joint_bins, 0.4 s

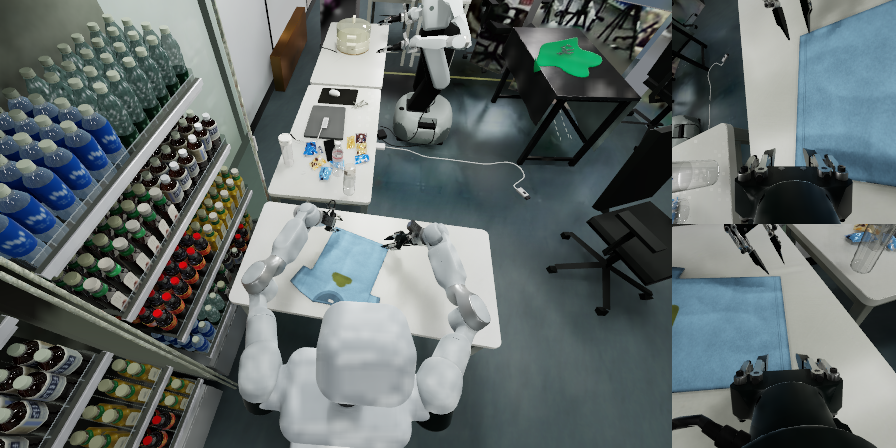R joints -1 60 -23 46 14 -19 -64, 690 -160 47, 26 61 -75, 92 -39 0, 44. L joints -7 -74 35 -38 14 -8 53, 769 54 58, 38 -44 -81, -82 24 -52, 43. Camera -90 23 1309, 57 4 -82, 7 -100 0

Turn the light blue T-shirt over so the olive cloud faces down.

137 140 122 102 123 143 120 120 126 119 132 145 133 113 122 121
